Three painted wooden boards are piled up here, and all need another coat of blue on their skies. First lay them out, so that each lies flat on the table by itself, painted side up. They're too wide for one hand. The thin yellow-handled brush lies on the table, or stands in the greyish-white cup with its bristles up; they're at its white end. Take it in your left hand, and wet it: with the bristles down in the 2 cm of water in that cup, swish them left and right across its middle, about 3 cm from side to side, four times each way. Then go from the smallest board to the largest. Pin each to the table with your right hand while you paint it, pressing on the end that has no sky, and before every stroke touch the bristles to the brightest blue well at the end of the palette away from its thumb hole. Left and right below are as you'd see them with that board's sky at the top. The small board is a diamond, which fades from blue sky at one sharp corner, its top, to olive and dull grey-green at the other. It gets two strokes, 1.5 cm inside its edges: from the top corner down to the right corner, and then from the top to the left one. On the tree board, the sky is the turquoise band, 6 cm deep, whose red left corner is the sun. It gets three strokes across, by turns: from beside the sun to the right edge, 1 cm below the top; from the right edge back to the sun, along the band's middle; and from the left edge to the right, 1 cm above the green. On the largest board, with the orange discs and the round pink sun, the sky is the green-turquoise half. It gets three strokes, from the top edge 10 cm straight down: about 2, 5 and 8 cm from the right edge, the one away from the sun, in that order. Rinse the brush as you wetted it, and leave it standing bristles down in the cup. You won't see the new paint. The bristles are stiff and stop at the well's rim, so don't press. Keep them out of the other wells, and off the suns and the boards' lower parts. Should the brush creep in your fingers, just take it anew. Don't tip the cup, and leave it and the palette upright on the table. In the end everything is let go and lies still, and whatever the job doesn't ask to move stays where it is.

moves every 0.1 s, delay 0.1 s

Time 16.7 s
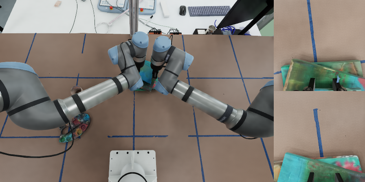C570 R537695348502600500485500401045 L508694352498600501512500599043

R491492500 L508495496
R491494500 L508496497
R491494500 L508497497
R491495500 L508497497
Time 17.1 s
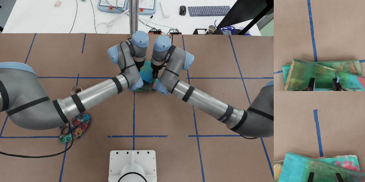C570 R537695348502600499485500401045 L508694352498600501513500599043

R491495500 L508497497
R491495500 L508497497
R491495500 L508497497
R491495500 L508497497
R491495500 L508497497
R491495500 L508497497
R491495500 L508497497
R488494495501501502500 L505497494500503498500
R484494490501502502500 L502497490500504498500
R481494485501504502500 L499497487500506498500
R479495483501505502500 L497497485499507498500
R477496481501505502500 L495498484499508498500
R476496481500506502500 L494498484499508498500
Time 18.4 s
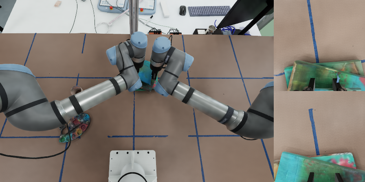C570 R535694345502600500481500402045 L506693350498600501517499599043

R476496480500506502500 L494498483499508498500
R477496480500506502500 L495499483499508499500
R477496480500506502500 L495498483500508499500
R477496480501506502500 L495498482500508499500
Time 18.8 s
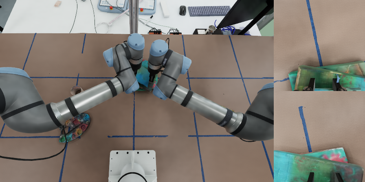C570 R532694340502600500475500403045 L503693347498600500522500598043

R477496480501506502500 L494498482500509498500
R477495481501506502500 L495499483500508498500
R476495481501506502500 L494499483499509498500
R476496481501506502500 L494499482499508499500
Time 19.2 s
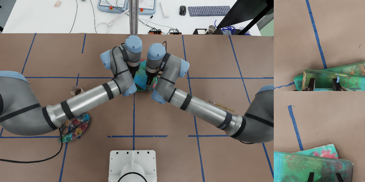C570 R528694335502600500470500405045 L500693344499600501528499596043

R476496480501506502500 L494499482499509499500
R477496481500506502500 L494499482499508499500
R477495481500506502500 L495499482499508499500
R477495481500506502500 L495499482500508498500
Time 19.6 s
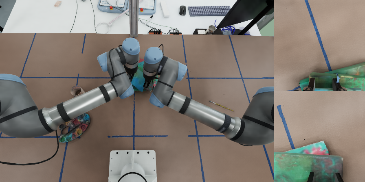C570 R525694330502600500464500407045 L497693341498600501534500594043

R477495481501506502500 L494499482500508498500
R477495482501506502500 L494499483500508498500
R477495482501506501500 L494499483499508499500
R477495482501506501500 L494498482499509499500
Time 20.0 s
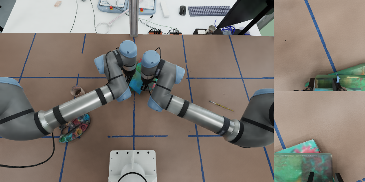C570 R522695326502600500459500409045 L495694338499600501539500592043

R476494482501507501500 L493499482499509499500
R477494483501506502500 L494499482499508499500
R477494483501506502500 L494499482499508499500
R477494483501506502500 L494499482499508499500
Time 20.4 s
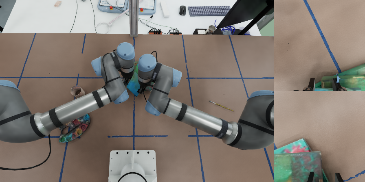C570 R518695321502600499453500412045 L492693335499600501545500589043

R477494482501506502500 L493499482499508499500
R477494483501506502500 L494499482500508499500
R477494483501506502500 L493499482500508499500
R477494483501507502500 L493499482500508499500
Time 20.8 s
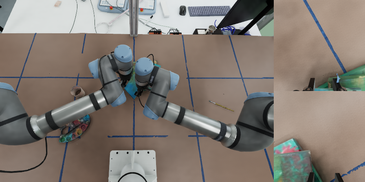C570 R515695316502600499448501414045 L489693331499600501550500587043

R477494483501507502500 L493499482499509498500
R478494484501507502500 L494500482499508498500
R478494484501506502500 L494500482499508499500
R478494483501506502500 L494500481499508499500
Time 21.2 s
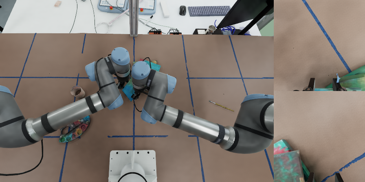C570 R511695312502600499443500418045 L486693328499600501555500583043

R477494483501506502500 L493500481499508499500
R478493484501506502500 L493500481499508499500
R477493484501507502500 L493500481499508499500
R477493484501507502500 L493500481499508499500
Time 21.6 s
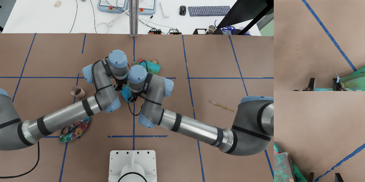C570 R507695307502600499438500421045 L484693325499600501560500580043

R477493484501507502500 L493500481499509499500
R478494485501506502500 L493500482499508499500
R478494485501506502500 L493500481499508499500
R478494485502506501500 L493500481499508499500
